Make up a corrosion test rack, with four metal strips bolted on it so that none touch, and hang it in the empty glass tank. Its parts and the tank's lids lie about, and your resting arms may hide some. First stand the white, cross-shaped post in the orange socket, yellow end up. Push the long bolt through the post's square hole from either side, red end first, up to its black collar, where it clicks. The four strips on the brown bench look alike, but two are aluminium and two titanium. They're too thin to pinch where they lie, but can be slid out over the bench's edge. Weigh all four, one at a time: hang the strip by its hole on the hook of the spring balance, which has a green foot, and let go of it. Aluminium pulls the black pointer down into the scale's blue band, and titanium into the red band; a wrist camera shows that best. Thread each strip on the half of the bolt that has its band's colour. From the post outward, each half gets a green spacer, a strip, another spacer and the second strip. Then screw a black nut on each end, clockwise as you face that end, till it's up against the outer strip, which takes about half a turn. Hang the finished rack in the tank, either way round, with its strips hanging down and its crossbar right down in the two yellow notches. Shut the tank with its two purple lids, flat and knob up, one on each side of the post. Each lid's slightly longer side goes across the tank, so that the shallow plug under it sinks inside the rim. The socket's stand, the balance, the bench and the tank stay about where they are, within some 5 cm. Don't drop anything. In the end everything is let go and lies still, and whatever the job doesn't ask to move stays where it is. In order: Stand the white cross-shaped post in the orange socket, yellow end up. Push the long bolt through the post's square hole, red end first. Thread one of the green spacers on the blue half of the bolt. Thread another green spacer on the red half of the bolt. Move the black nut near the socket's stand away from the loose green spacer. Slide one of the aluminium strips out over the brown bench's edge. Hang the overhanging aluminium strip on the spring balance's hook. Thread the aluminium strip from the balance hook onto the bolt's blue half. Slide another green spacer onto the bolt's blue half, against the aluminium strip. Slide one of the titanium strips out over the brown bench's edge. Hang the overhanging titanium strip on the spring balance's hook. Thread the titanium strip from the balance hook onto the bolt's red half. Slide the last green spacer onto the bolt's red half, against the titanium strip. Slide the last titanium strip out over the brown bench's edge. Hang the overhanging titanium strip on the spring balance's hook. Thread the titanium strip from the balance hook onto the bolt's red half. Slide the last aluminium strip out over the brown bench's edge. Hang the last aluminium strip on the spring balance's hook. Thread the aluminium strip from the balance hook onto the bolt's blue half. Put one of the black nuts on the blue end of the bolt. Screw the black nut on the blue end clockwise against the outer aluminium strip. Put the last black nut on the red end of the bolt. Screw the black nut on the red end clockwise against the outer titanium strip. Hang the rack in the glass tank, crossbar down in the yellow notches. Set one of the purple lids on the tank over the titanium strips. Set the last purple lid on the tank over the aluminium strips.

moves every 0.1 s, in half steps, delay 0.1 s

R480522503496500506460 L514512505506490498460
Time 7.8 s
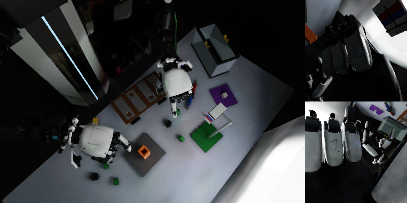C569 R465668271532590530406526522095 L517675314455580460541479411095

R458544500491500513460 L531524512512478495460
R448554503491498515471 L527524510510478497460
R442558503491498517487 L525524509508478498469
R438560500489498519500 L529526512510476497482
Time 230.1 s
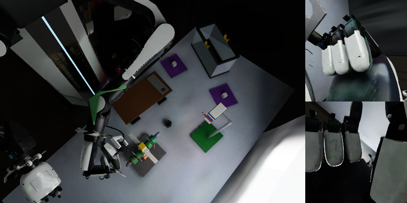C569 R408681243508599507440499580044 L468677254534590472445495417001

L507506512502504502500
L507506512
L506504508
L504502504
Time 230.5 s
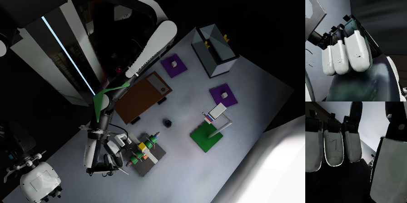C569 R408681243508599507440499580044 L470678256533590472444495418001

hold
L496500500
L496500500
L496500500
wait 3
L502502504
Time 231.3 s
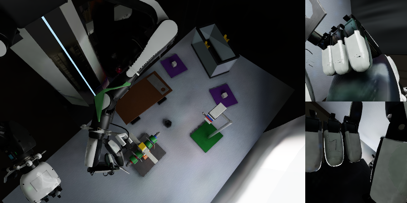C569 R408681243508599507440499580044 L470679256533590472443495418001

L506502508502502498500
L511502509
L515502509
L517500511
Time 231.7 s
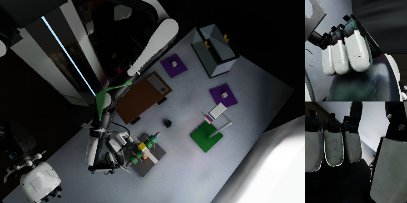C569 R408681243508599507440499580044 L471679257533590472442496418001

L515500511
L513500509
L513500509
L513500509
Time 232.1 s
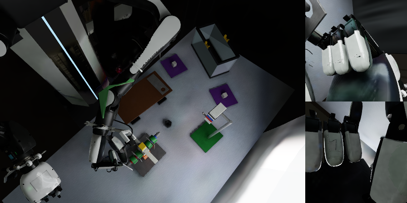C569 R408681243508599507440499580044 L473679259533590472442496418001

L513500511
L513498511
L513500511
L513500509
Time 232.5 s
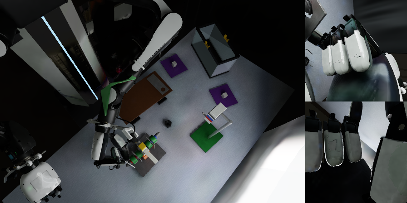C569 R408681243508599507440499580044 L475679261533590472442496418001

L515500509
L510500507
L506500504
hold
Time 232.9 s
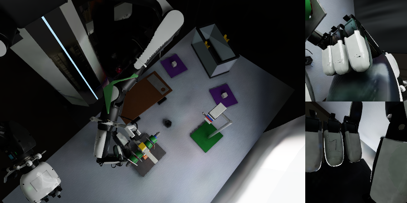C569 R408681243508599507440499580045 L477679262533590473443496418001

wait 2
L500500500500500500516
L500500500500500500516
L500500500500500500512
L500500500500500500508
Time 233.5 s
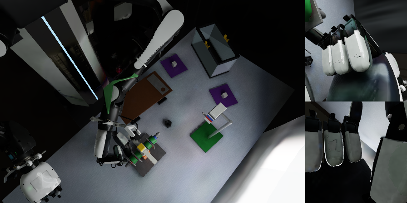C569 R408681243508599507440499580045 L477679263533590472442496418008

L500500500500500500507
L500500500500500500506
L500500500500500500505
L500500500500500500505
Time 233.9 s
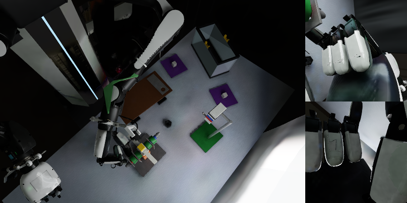C569 R408681243508599507440499580045 L477679263533590472442496418010

L483478517500500500505
L466458534500500500505
L463458554508494504536
L474466566514486505536
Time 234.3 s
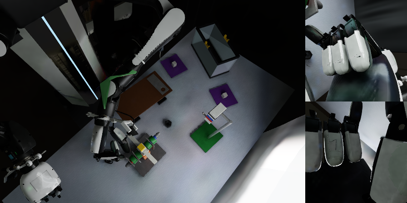C569 R408681243508599507440499580045 L472674269534591476444499417018

L485478557514484505528
L501482558518486499517
L510486566524484497511
L511490553518486497508
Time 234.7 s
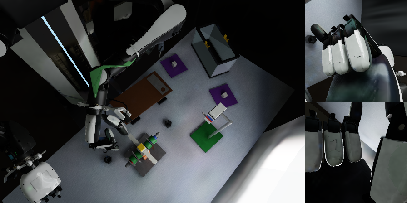C569 R408681243508599507440499580045 L472672282535594493453511412040

L515490551518488497506
L522494561524486499505
L521494551520488499505
L525496551520488501505
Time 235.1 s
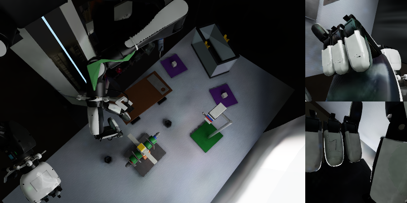C569 R408681243508599507440499580045 L474671291536593508460523411042

L529500558526484505505
L526498543518488503505
L530498538518488503500
L533502548527486509500
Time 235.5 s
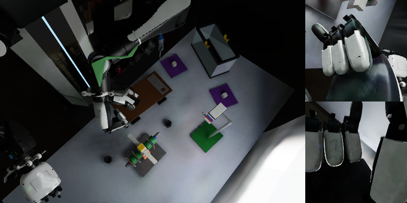C569 R408681243508599507440499580045 L479672301532591525466536413042

L539504558533482510500
L547504555533482510500
L549502553533482510500
L547502555531480512500
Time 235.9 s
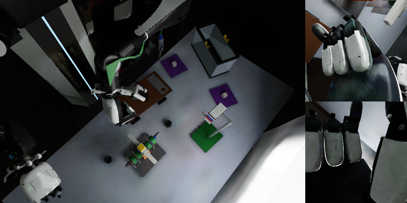C569 R408681243508599507440499580045 L484673313523585547469552421042

L547502553529480514500
L547502555529482516500
L547500555529480518500
L545498556529480520500
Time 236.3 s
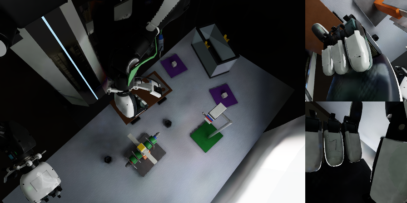C569 R408681243508599507440499580045 L491674324509574566469565431042

L545498556527480522500
L545498558527480522500
L548500561525480525500
L548502561523480525500
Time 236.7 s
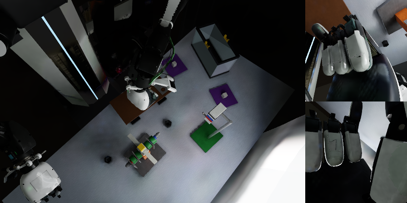C569 R408681243508599507440499580045 L499673336489559580463572442042

L534502542515484515500
L530506536513486511500
L524510535511490515500
L524510537511488515500
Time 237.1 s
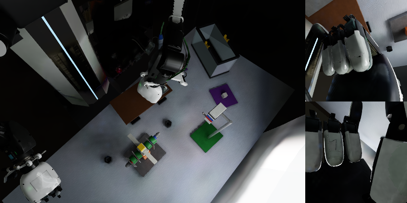C569 R408681243508599507440499580045 L504674344476549584458573446042

L526508531509490512500
L517512519506492506500
L509518512504494504500
L506518508
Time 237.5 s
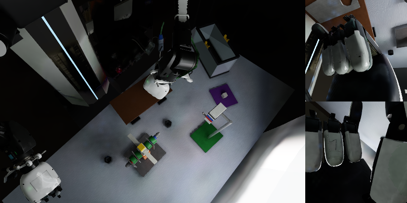C569 R408681243508599507440499580045 L507676348470544585457573447042

L504516504
L504514504502498502500
L504514504
L504516504502498502500
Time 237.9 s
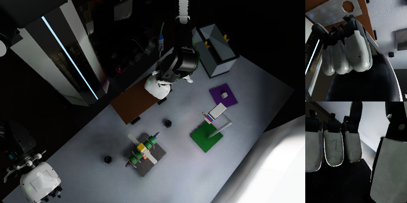C569 R408681243508599507440499580045 L508679350469542585456573448042

L502510502
L500506500
L500502498
hold
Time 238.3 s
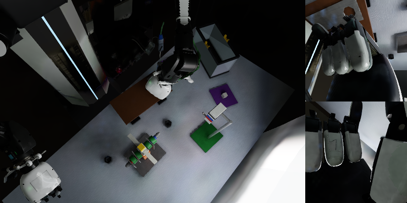C569 R408681243508599507440499580045 L509681350468542585456573448042

hold
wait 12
L500510500
L500522502
L508524494496500498500
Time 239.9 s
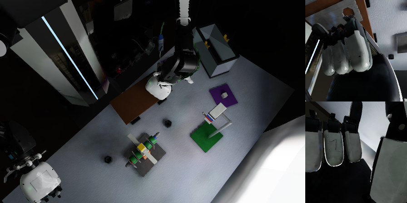C569 R408681243508599507440499580045 L509682350468542585456573448042

L513522487492502494500
L509512487494500494500
L506508494
L522510473494500494500
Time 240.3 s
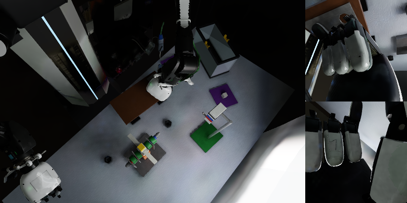C569 R408681243508599507440499580045 L510684350469543585456572447042

L538512456492500492500
L539514454489500491500
L537514454489500491500
L538512456491502490500
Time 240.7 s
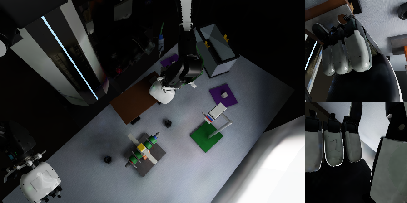C569 R408681243508599507440499580045 L513684346468543585456572447042

L537512454489502491500
L530512464489500491500
L526512468492500492500
L526512470492500492500
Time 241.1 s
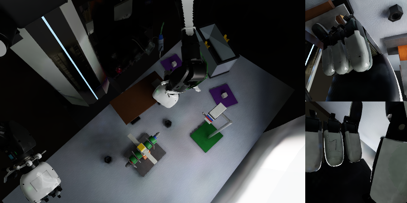C569 R408681243508599507440499580045 L516684342469543585456572447042

L526512468492500492500
L526512468492500492500
L526512468492500492500
L526512468491500490500
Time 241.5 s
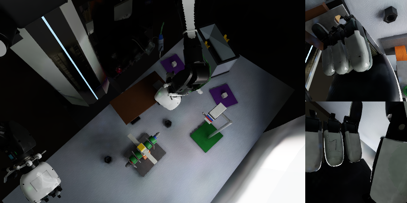C569 R408681243508599507440499580045 L518684339468543585456572447042

L522512473491500490500
L519512479492500492500
L517512483492500492500
L515512483492500492500
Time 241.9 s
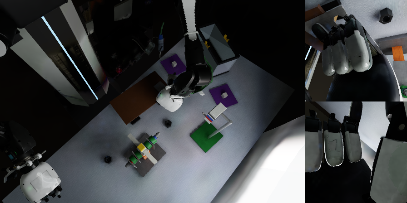C569 R408681243508599507440499580045 L519684338468543584456572447042

L515512483492502492500
L515512483492502492500
L515512483492500492500
L515512483491500490500
L515512483491500490500
L517512481492500492500
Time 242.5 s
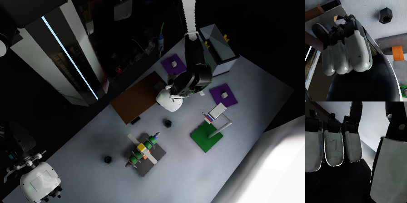C569 R408681243508599507440499580045 L519684338468543584456572447042

L521512479492500492500
L521514479491500490500
L519514481491502490500
L504498496498500498500
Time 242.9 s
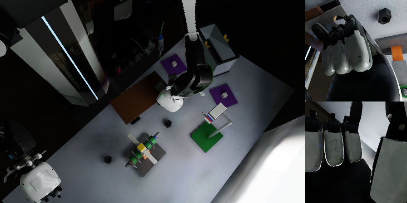C569 R408681243508599507440499580045 L519684338468543584456572446042

L490484509506498504500
L482466503510500499484
L476450499514504497484
L478470471511512485489
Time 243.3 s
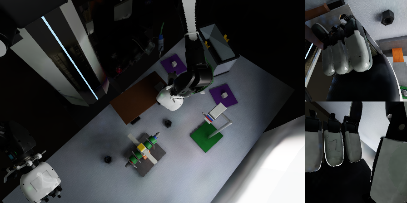C569 R408681243508599507440499580045 L518681339467539586458576450038

L481496453509516475500
L483516441504516470500
L482522439502516470500
L487530443500516470500
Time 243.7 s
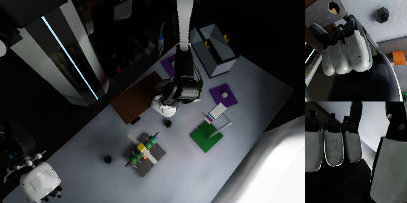C569 R408681243508599507440499580045 L516681330483538591471586458031

L485532449500514472500
L486522469501510482500
L489522477501508486500
L493524480501506484500
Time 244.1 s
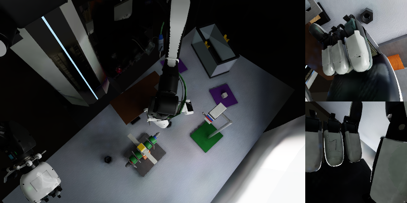C569 R408681243508599507440499580045 L514685323495540592481590460031

L495526482501506482500
L491522484501506486500
L493518488499502490500
L496516494499496490500
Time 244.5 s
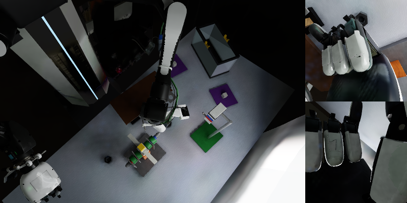C569 R408681243508599507440499580045 L514690320501539592490592461031

L500516498499494490500
L500516500499494490500
L498516498497494490500
L500512498498496494500
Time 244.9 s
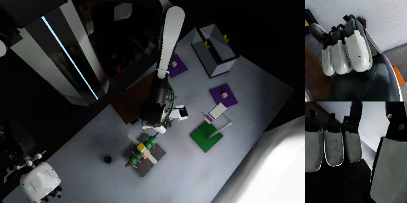C569 R408681243508599507440499580045 L514692320499540592498592460031

L500506498
hold
hold
hold
